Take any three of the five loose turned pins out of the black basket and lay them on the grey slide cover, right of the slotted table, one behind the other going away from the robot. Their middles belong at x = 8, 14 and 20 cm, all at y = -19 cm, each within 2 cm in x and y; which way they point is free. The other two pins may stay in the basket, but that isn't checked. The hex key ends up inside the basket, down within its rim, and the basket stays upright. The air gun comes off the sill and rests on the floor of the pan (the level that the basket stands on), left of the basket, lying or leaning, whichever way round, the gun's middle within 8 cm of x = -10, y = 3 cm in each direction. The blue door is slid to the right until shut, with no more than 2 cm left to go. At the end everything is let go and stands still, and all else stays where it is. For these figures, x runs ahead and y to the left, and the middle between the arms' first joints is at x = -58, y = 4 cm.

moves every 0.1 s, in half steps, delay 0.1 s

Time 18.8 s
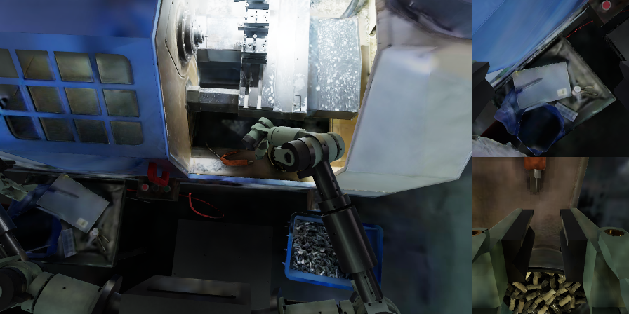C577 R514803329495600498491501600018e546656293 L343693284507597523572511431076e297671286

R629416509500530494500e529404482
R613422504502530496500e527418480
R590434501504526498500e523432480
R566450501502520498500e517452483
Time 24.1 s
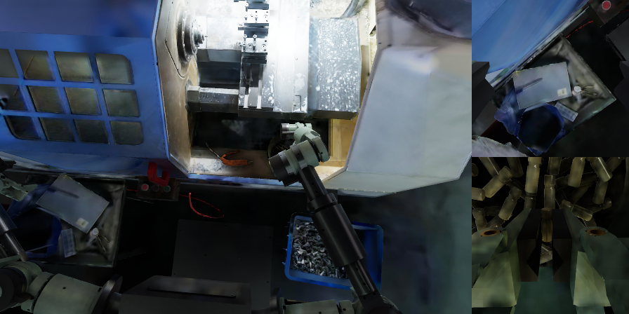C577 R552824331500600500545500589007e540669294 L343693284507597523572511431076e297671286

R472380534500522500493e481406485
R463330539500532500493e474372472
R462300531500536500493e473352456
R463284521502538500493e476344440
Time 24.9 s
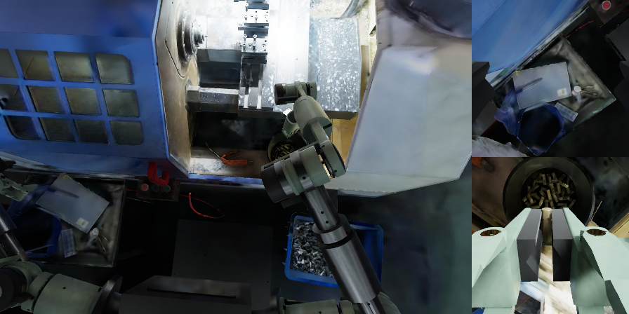C577 R541755336500600500582500557007e533623277 L343693284507597523572511431076e297671286

R496466496e499480484
R500494500
hold
hold
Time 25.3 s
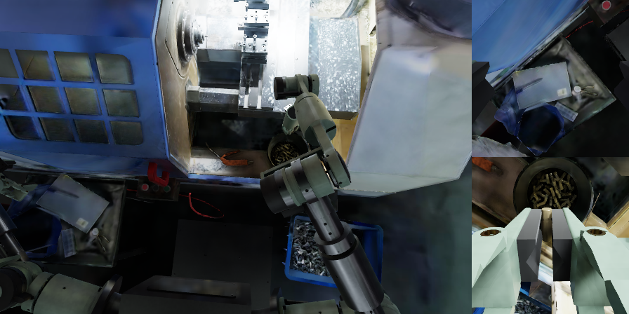C577 R540747335500600500584500554007e532617272 L343693284507597523572511431076e297671286

hold
R499500510502498500493e498502502
R495502534504490500493e503514512
R489506567508482499493e508528525
R489510595512478499493e513542535
R490512613514472497493e517554543
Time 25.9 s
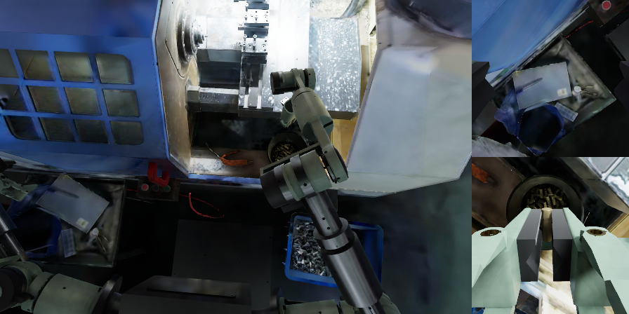C577 R538748345500600505579497561007e533621276 L343693284507597523572511431076e297671286

R489510627518468497493e519564545
R491506629520468497493e521568545
R497504625520470493493e523572542
R504504614517472491493e523572538
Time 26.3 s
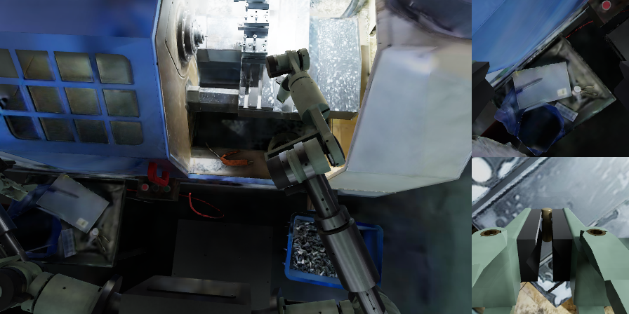C577 R536749373500598519562485577007e537634285 L343693284507597523572511431076e297671286

R507500600518476493493e522568532
R506502578514482493493e518556523
R508498558510486493493e515546517
R504498534508490497493e509524509
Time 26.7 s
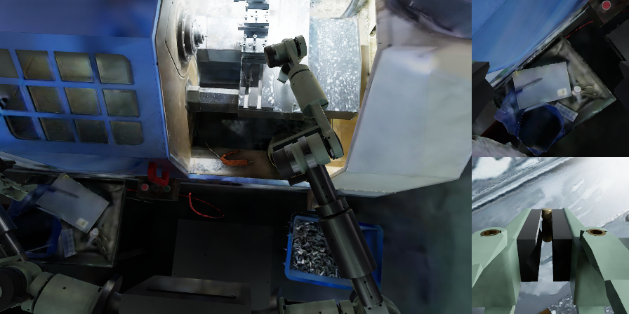C577 R536748393501595531547472584007e541647291 L343693284507597523572511431076e297671286

R503502512e502506502
hold
hold
hold
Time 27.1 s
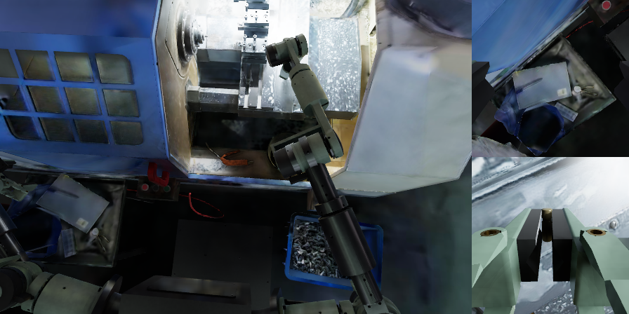C577 R537748395502594533545470584007e542650292 L343693284507597523572511431076e297671286

hold
R500508498
R500514498
R500514500
R500514500
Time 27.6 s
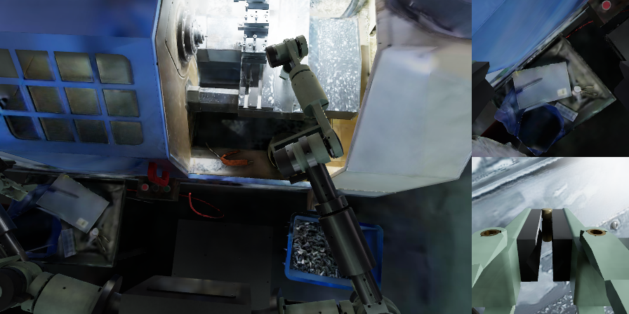C577 R538750396502594533545469584007e542650292 L343693284507597523572511431076e297671286

R502512500
R500506500
R500508500
R500508500
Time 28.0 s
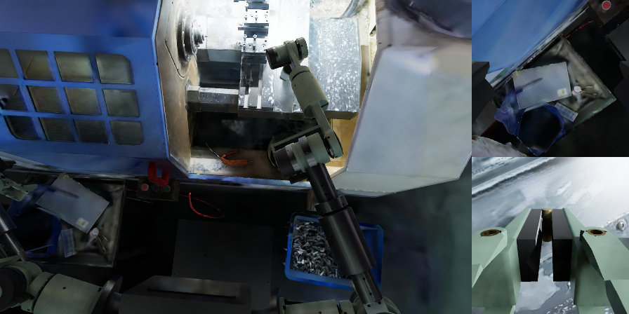C577 R538752396502594533545470584007e542651293 L343693284507597523572511431076e297671286

R500506500
R500502500500500500514
R500500500500500500512
R500498502500502500511
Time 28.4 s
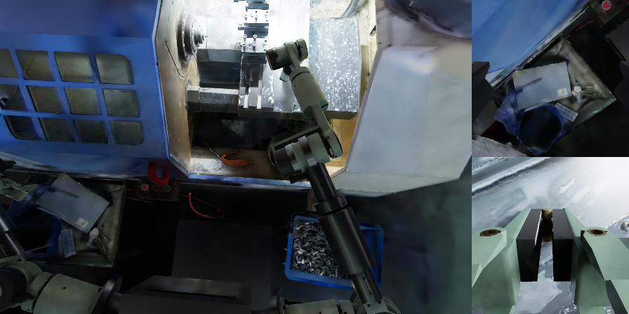C577 R538753396502594533545470584011e542652293 L343693284507597523572511431076e297671286

hold
R500488500
R500476500
R500474500
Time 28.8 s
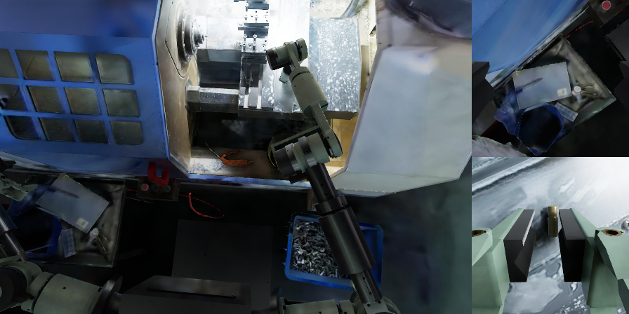C577 R538753395502595533545470584017e542652293 L343693284507597523572511431076e297671286

R500486500
R500494502
hold
hold
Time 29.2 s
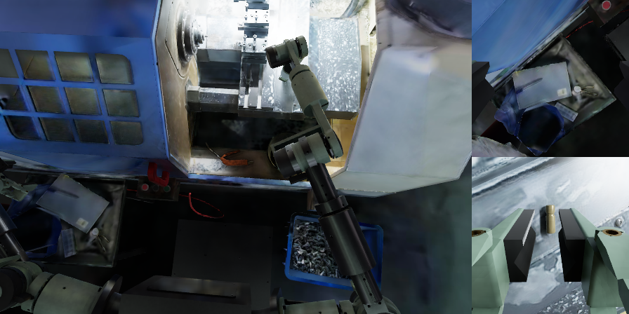C577 R538750395502595533545470584017e542650292 L343693284507597523572511431076e297671286

hold
R498498494498498500500e498498498
R498496476496496498500e493480492
R496490452492494499500e489454483
R493482430488490499500e488438475
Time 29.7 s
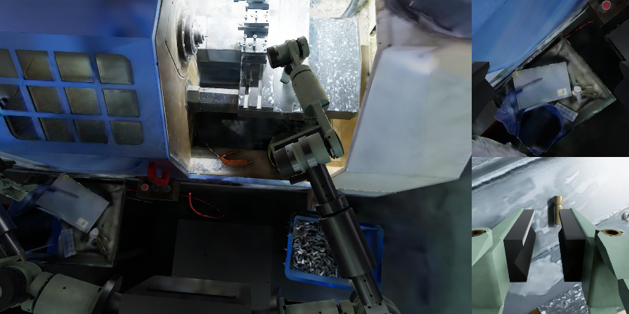C577 R539750391502595530543472586017e541647291 L343693284507597523572511431076e297671286

R491480410486488497500e486426467
R492480390484486497500e483418457
R489476380482484497500e482416451
R493474374482486497500e484418447
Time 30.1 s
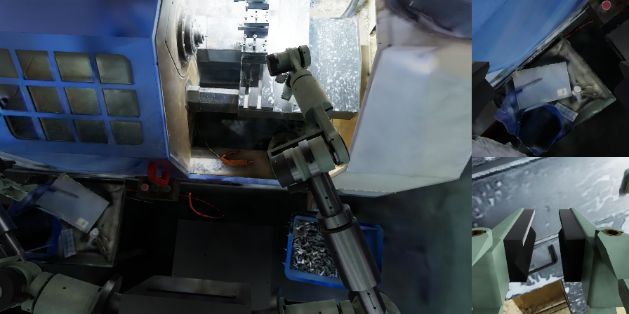C577 R537746370502598519533482593017e538631283 L343693284507597523572511431076e297671286

R493478380486486497500e486426447
R498484390488486497500e488438451
R500484416490488499500e491454461
R502490452494494498500e496474478
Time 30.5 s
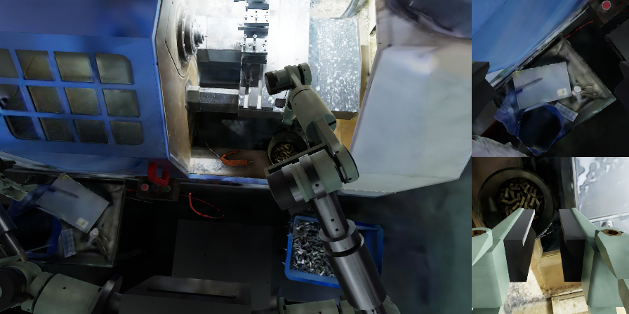C577 R536743345502600508522492597017e536617274 L343693284507597523572511431076e297671286

R501496482e499490490
hold
hold
hold
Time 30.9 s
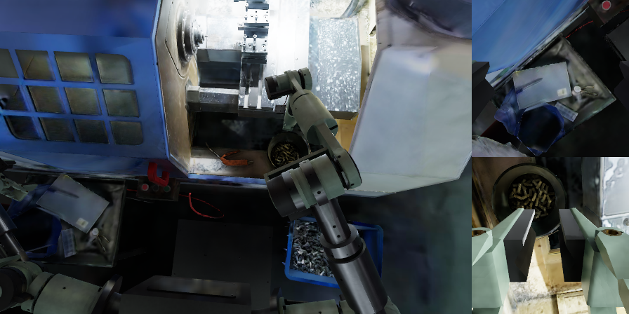C577 R536742341502600506521494598017e535615272 L343693284507597523572511431076e297671286

hold
R502522500e501510510
R506582498498498504500e502542534
R512650493496496506500e502580558
R526706474492496505500e503618574
R539732451494496504500e507640574
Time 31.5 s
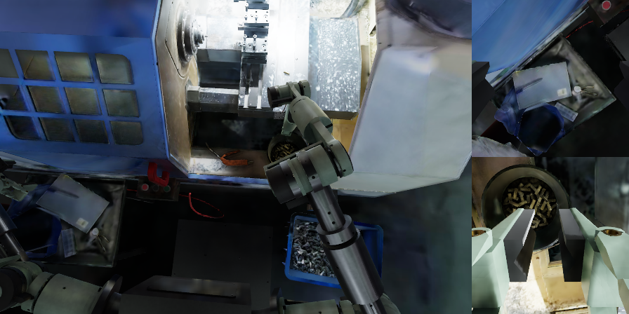C577 R537764340499600505518495598017e536626279 L343693284507597523572511431076e297671286

R553736428494498500500e513650563
R558706420e515640547
R554662422496498496500e514618531
R536598443e509574515
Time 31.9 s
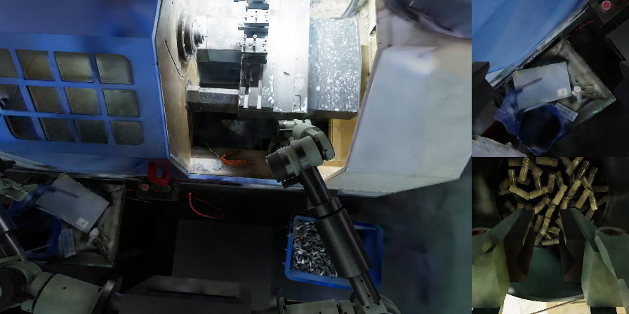C577 R548810326499600501516499599017e538653291 L343693284507597523572511431076e297671286

R514538475e502530506
R502506498
hold
hold
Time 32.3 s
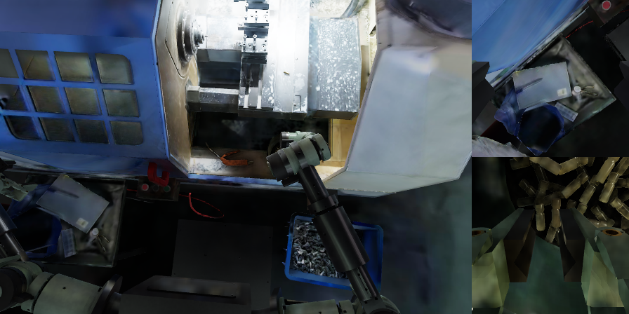C577 R551819320500600500516500599017e539662293 L343693284507597523572511431076e297671286

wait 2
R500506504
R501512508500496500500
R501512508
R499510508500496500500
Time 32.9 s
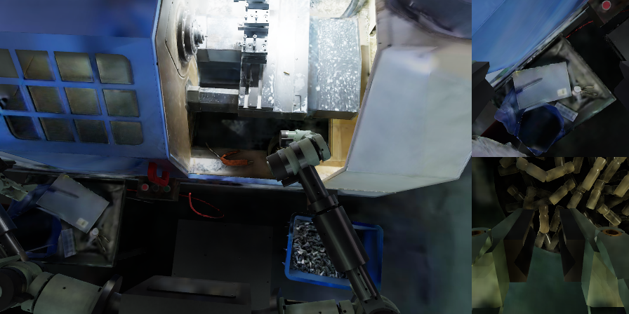C577 R551819323499600501515499599017e539663293 L343693284507597523572511431076e297671286

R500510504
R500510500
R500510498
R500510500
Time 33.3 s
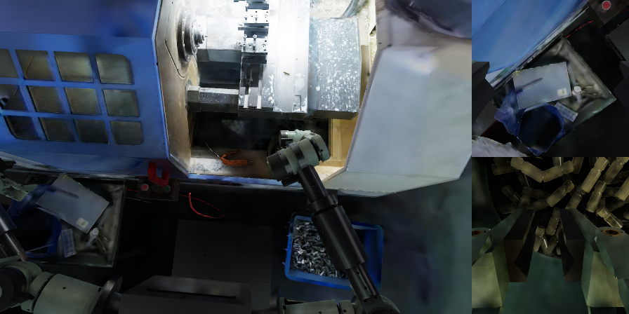C577 R551821323499600501513500599017e539665294 L343693284507597523572511431076e297671286

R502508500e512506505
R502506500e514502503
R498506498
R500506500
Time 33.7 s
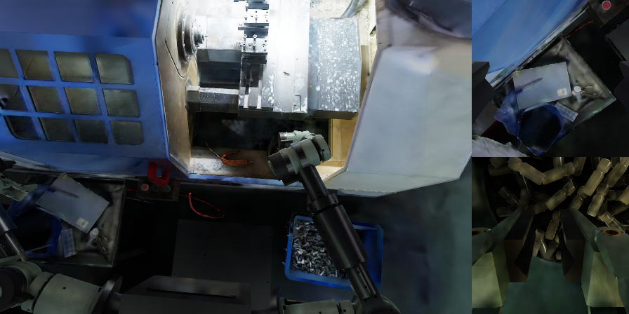C577 R551823324500600501512499599017e540666294 L343693284507597523572511431076e297671286

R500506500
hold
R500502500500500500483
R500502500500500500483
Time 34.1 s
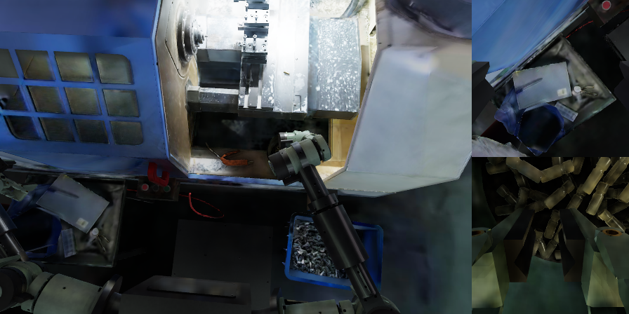C577 R551823324500600501512499599013e540667294 L343693284507597523572511431076e297671286

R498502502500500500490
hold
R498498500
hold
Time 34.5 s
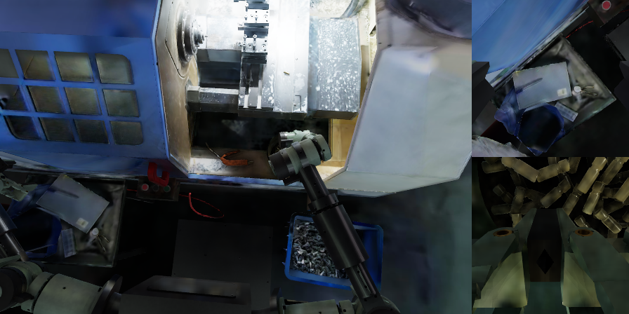C577 R551823325500600501512499599000e540666294 L343693284507597523572511431076e297671286

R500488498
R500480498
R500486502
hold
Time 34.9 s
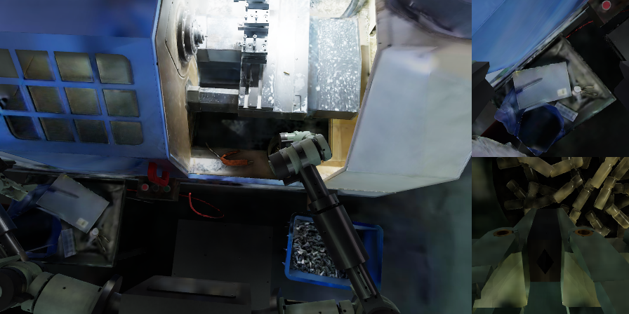C577 R551821322500600500512500599000e540665294 L343693284507597523572511431076e297671286

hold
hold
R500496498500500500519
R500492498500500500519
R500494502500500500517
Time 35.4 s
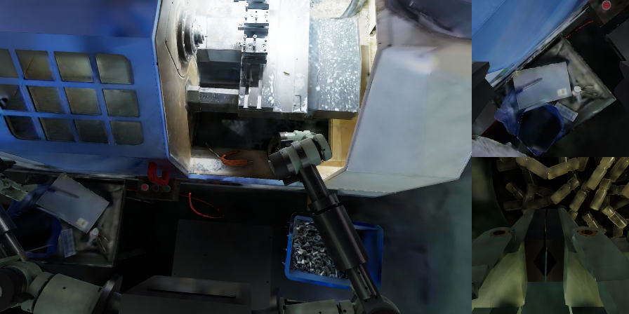C577 R551821323500600500512500599007e540664294 L343693284507597523572511431076e297671286

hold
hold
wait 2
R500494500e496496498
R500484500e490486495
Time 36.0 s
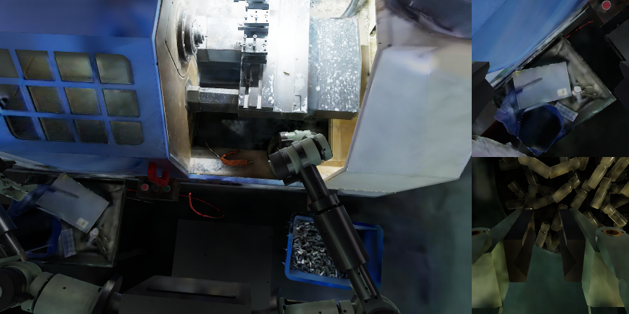C577 R551820322500600500512500599017e540664294 L343693284507597523572511431076e297671286

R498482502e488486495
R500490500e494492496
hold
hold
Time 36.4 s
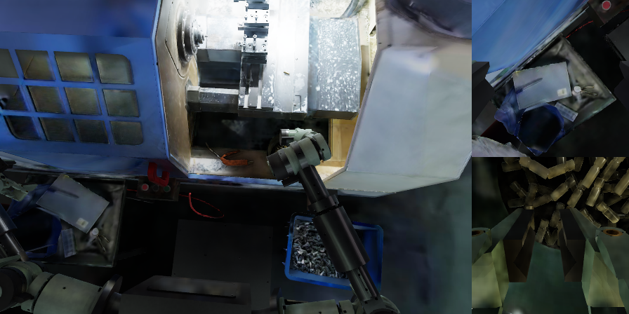C577 R551817323500600500513500599017e539662293 L343693284507597523572511431076e297671286

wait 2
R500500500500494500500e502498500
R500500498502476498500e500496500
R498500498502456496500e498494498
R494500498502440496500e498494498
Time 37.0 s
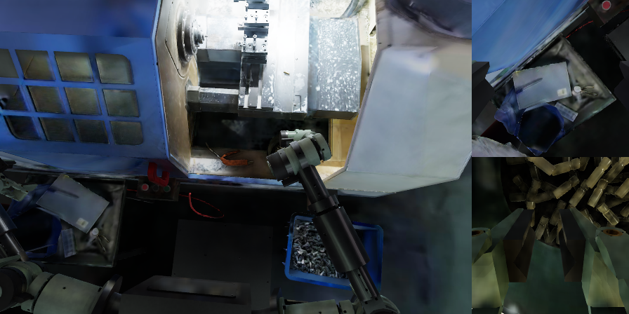C577 R552817322501600500500500600017e539661293 L343693284507597523572511431076e297671286

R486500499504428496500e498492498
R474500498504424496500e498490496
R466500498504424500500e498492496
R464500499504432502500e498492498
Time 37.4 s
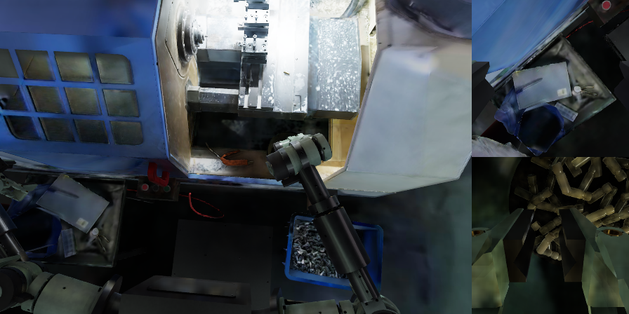C577 R548817322503600504447498585017e538659292 L343693284507597523572511431076e297671286

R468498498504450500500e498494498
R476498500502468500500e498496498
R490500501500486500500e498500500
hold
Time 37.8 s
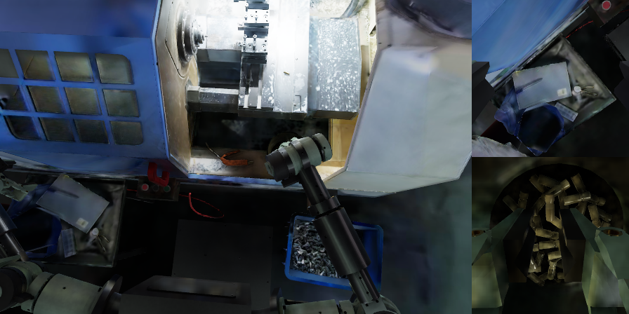C577 R542817322501600507422497563017e538658292 L343693284507597523572511431076e297671286

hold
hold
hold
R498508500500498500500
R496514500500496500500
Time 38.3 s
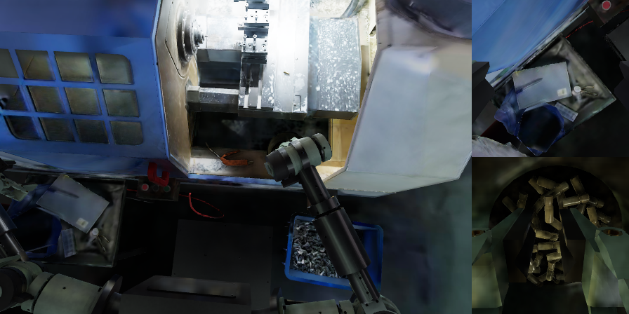C577 R542817322501600507422496562017e538659292 L343693284507597523572511431076e297671286

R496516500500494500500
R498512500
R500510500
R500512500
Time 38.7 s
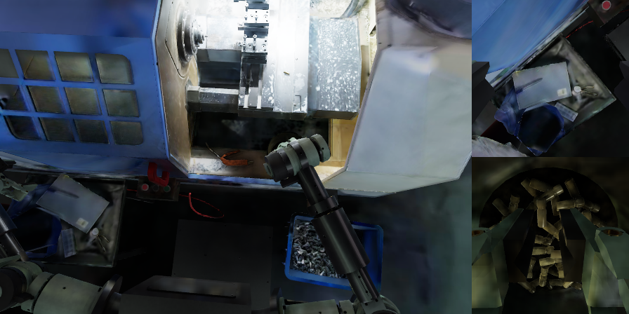C577 R541819322500600507420496560017e537661292 L343693284507597523572511431076e297671286

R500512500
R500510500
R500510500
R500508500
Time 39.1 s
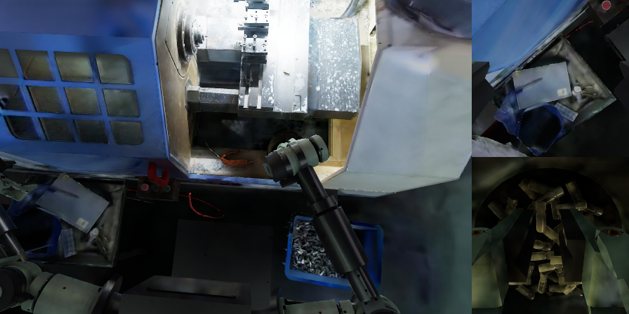C577 R541822322500600507420496560017e537663293 L343693284507597523572511431076e297671286

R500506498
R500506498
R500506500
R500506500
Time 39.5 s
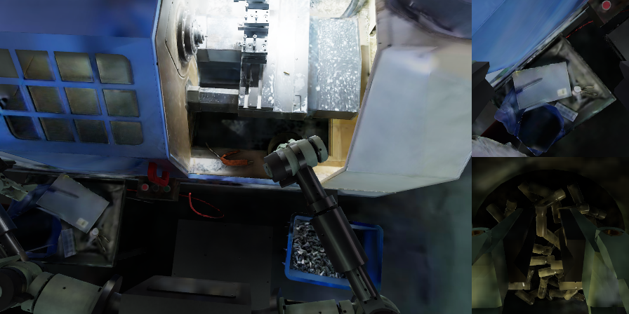C577 R540823322500600507420496560017e537664293 L343693284507597523572511431076e297671286

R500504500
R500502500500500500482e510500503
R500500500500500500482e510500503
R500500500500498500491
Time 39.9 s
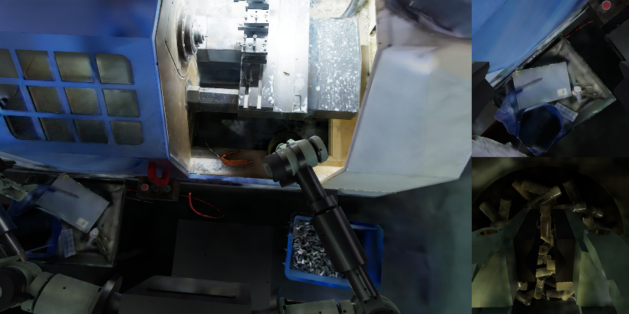C577 R540824323501600508420496560008e538665293 L343693284507597523572511431076e297671286

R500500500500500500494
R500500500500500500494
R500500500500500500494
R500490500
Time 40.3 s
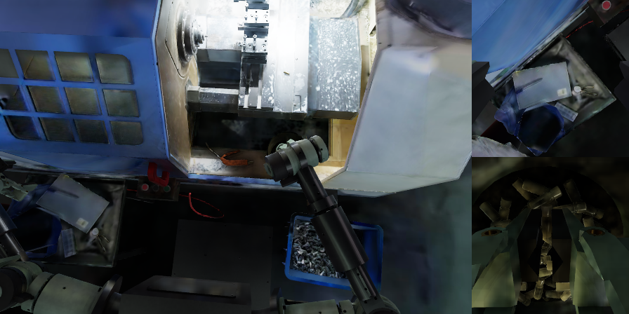C577 R540824323500600508420496559006e538665293 L343693284507597523572511431076e297671286

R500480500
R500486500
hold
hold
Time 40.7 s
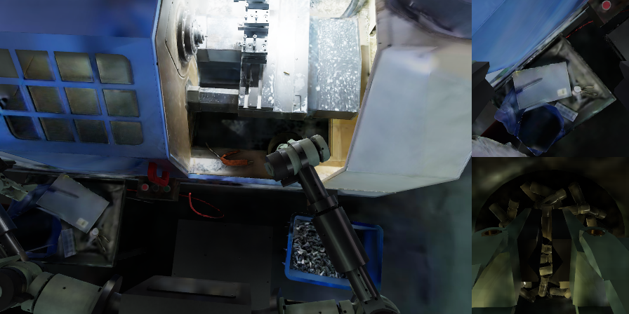C577 R541822322501600507420496559006e538663293 L343693284507597523572511431076e297671286

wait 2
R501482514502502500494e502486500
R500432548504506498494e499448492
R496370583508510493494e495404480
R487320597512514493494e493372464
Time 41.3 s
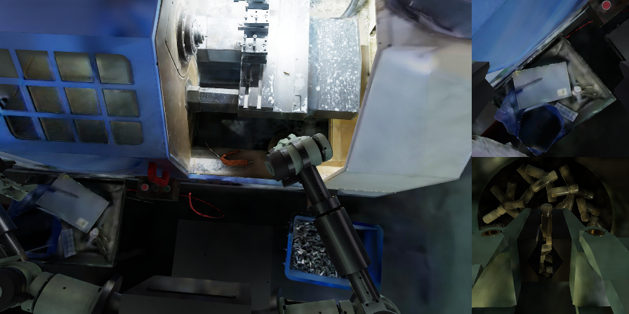C577 R541812328503600508421497562006e538655291 L343693284507597523572511431076e297671286

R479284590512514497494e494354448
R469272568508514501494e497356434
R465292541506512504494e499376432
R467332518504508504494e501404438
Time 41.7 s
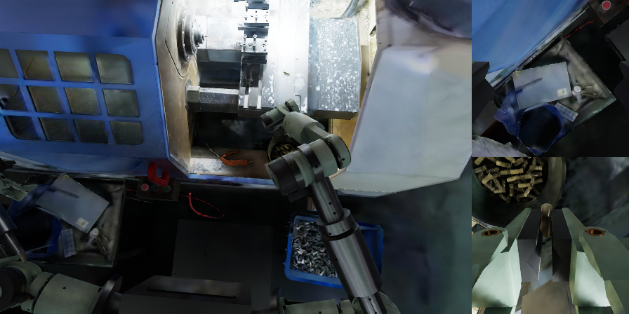C577 R535768344505599514428494569006e537628281 L343693284507597523572511431076e297671286

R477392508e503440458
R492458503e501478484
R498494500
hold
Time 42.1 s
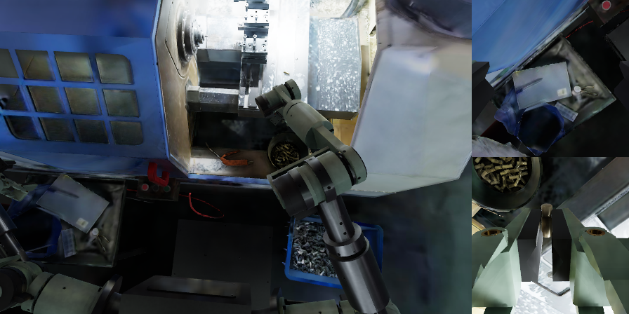C577 R531748347504599517430491571006e537615273 L343693284507597523572511431076e297671286

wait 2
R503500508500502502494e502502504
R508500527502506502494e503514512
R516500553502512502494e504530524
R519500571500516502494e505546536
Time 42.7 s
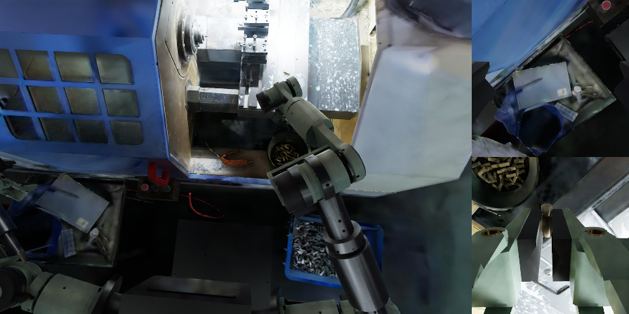C577 R532748350504598517432490573006e538618275 L343693284507597523572511431076e297671286

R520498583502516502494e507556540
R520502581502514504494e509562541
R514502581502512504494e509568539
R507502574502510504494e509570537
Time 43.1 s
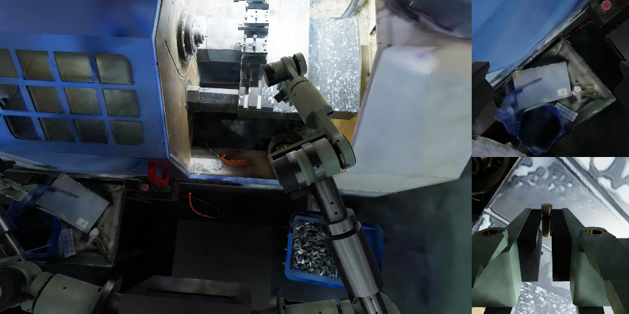C577 R536747368503598518441487580006e539629283 L343693284507597523572511431076e297671286

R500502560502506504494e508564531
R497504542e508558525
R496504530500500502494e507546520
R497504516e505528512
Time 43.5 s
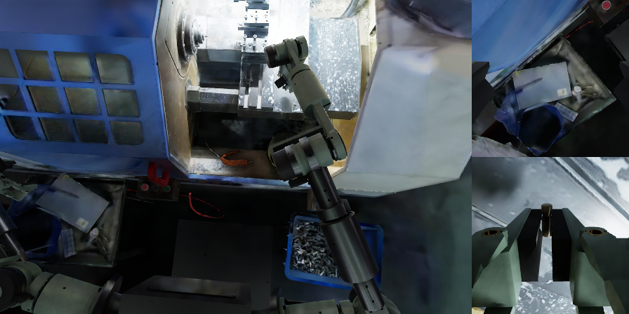C577 R536748380502598519445485582006e541641289 L343693284507597523572511431076e297671286

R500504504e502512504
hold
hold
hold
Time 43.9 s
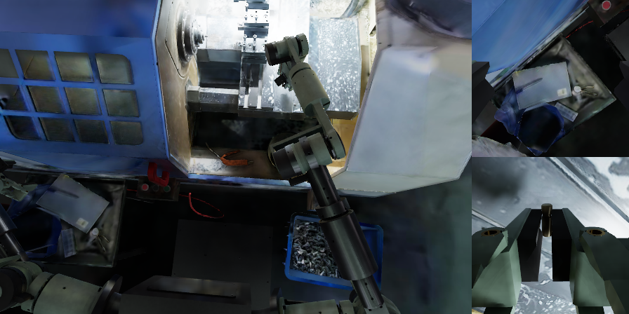C577 R536748381501598519445485582006e541644290 L343693284507597523572511431076e297671286

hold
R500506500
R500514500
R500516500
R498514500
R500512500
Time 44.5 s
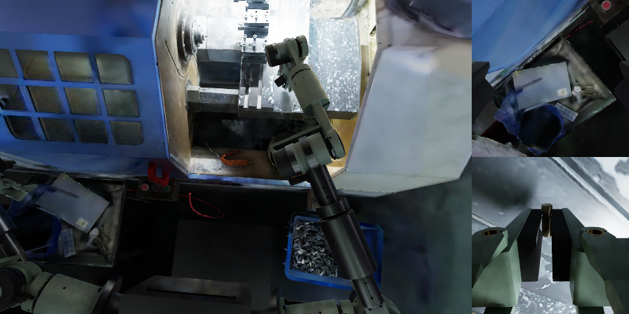C577 R536750381501598519445485582006e541645291 L343693284507597523572511431076e297671286

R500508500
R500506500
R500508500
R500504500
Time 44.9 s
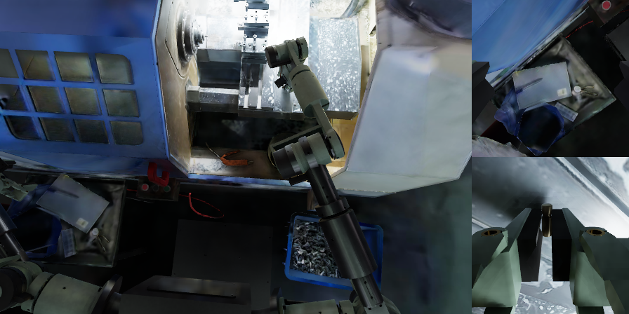C577 R537752381501598519445485582006e541646291 L343693284507597523572511431076e297671286

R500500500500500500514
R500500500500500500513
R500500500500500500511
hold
